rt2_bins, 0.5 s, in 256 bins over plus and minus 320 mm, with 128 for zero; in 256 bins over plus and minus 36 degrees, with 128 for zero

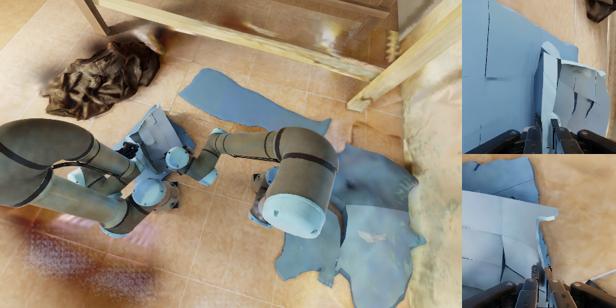R 141 205 93, 19 27 -94, -79 -52 -31, 9. L 269 396 61, 65 -49 -58, 49 -32 81, 12. Camera -113 -10 980, 30 -8 -95, -11 -99 5

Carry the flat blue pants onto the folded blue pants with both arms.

0 127 128 125 123 125 130 255 128 128 128 128 128 128 255
